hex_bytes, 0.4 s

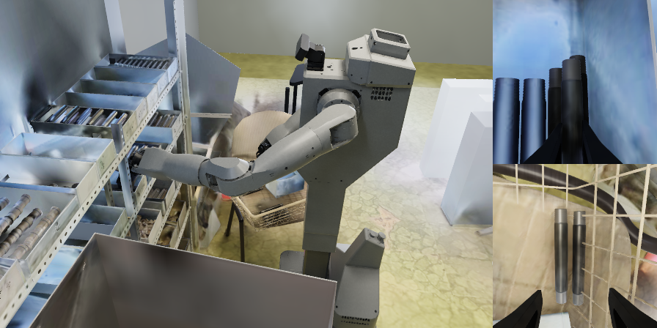R 46 1475 2015, -30 95 3, -48 -18 86, 55. L -508 1067 1406, -52 79 32, 13 -29 95, 16. Camera 1577, 0 56 83, 100 0 0

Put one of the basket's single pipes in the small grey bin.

7C07FF8D88008008005F9800800800800800800E62
